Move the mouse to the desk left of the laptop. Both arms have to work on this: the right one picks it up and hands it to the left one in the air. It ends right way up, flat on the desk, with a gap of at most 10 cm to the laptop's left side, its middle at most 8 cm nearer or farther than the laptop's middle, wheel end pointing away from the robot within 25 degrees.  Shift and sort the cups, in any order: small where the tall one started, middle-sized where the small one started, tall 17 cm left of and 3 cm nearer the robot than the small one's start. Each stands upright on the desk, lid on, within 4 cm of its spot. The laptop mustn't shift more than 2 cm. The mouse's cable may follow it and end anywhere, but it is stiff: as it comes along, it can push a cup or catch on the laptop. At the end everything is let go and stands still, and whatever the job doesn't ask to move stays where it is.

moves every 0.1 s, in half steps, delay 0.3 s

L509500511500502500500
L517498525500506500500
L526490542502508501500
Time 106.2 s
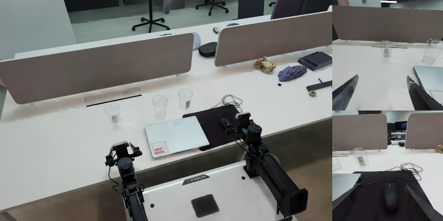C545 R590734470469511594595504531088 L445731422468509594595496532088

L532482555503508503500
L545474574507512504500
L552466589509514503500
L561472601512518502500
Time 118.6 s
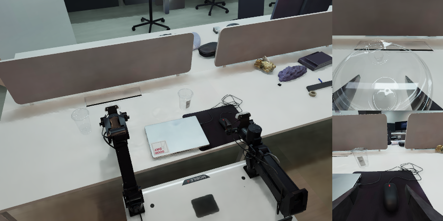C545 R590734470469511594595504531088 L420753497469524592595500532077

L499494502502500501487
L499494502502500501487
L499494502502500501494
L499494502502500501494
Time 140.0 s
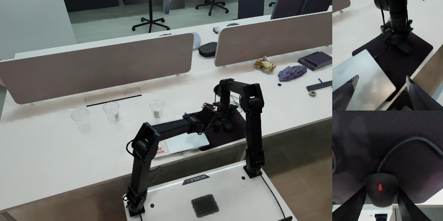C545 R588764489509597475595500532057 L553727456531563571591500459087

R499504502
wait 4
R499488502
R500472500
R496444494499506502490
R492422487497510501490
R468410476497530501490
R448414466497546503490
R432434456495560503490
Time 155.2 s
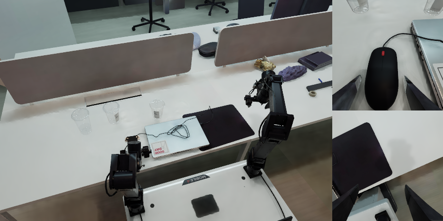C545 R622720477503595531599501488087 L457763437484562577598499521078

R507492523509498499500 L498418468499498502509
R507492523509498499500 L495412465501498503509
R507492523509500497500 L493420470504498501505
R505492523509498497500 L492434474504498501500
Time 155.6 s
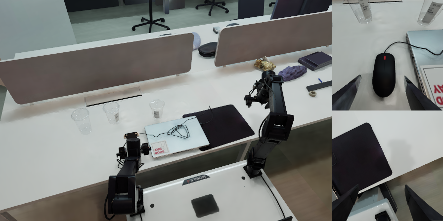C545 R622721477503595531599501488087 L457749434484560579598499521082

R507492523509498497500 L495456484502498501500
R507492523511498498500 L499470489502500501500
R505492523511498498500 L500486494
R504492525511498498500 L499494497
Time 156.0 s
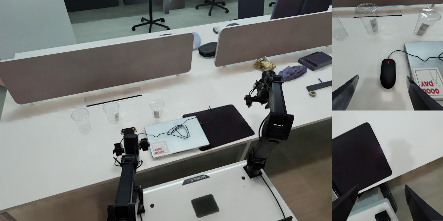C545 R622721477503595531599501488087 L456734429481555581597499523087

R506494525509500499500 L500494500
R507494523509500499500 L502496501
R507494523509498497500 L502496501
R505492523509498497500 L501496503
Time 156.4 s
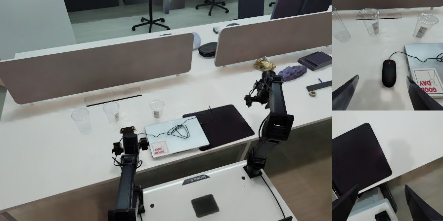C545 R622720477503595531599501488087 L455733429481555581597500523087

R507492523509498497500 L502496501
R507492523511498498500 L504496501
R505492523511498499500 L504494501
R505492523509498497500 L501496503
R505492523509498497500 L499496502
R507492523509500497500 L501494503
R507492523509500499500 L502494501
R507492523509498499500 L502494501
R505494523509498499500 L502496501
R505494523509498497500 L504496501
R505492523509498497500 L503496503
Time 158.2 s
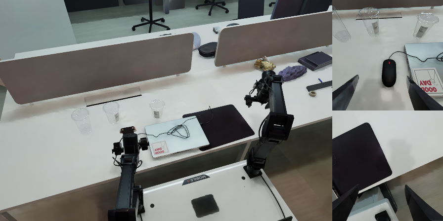C545 R622721477503595531599501488087 L455733429481556581597500523087

done
